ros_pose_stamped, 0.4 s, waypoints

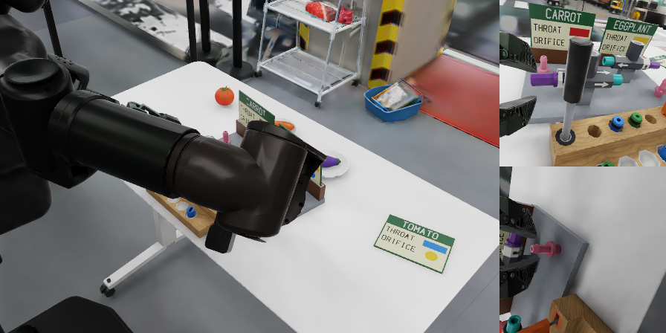R 414 -215 82, 59 24 -77, -38 93 0, 31. L 429 105 87, 70 -46 -55, -59 6 -80, 35. Camera -183 -805 890, 53 56 -64, 73 -69 1
right_pose: {position: {x: 0.4144, y: -0.2153, z: 0.0824}, orientation: {x: -0.182, y: 0.923, z: 0.066, w: 0.334}}
right_gripper: {position: 0.0312}
left_pose: {position: {x: 0.4291, y: 0.1052, z: 0.0872}, orientation: {x: -0.521, y: 0.710, z: -0.444, w: 0.168}}
left_gripper: {position: 0.0350}

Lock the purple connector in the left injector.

right_pose: {position: {x: 0.4144, y: -0.2153, z: 0.0823}, orientation: {x: -0.181, y: 0.923, z: 0.065, w: 0.334}}
right_gripper: {position: 0.0318}
left_pose: {position: {x: 0.4404, y: 0.1050, z: 0.0997}, orientation: {x: -0.573, y: 0.733, z: -0.358, w: 0.080}}
left_gripper: {position: 0.0361}
